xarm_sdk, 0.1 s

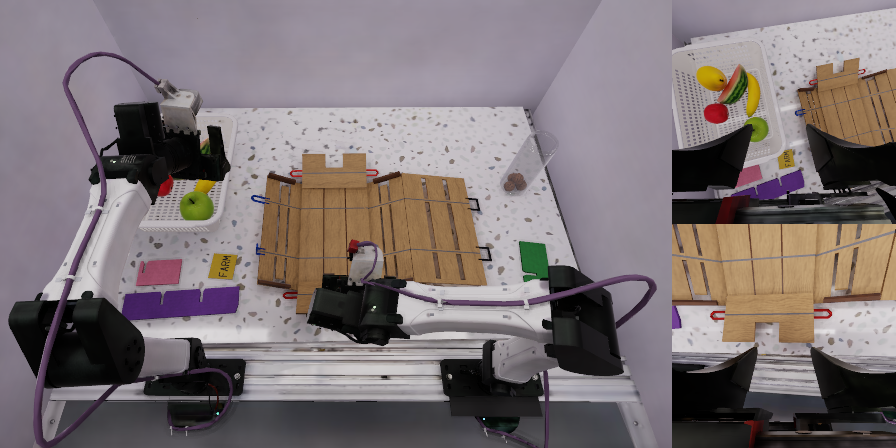R 119 -21 83, 56 7 -82, 0 -100 -9, 86. L 389 285 226, 78 -19 -60, -20 -98 6, 87. Camera -118 14 850, 50 0 -87, 0 -100 0
right.set_servo_cartesian([119.0, -21.1, 82.7, -174.0, -34.1, -3.2])
right.set_gripper_position(841)
left.set_servo_cartesian([388.7, 285.4, 225.9, 174.7, -53.0, -7.4])
left.set_gripper_position(850)

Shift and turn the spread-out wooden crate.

right.set_servo_cartesian([119.5, -38.6, 80.9, -179.9, -34.8, 0.6])
right.set_gripper_position(850)
left.set_servo_cartesian([388.8, 285.4, 226.1, 174.7, -53.0, -7.3])
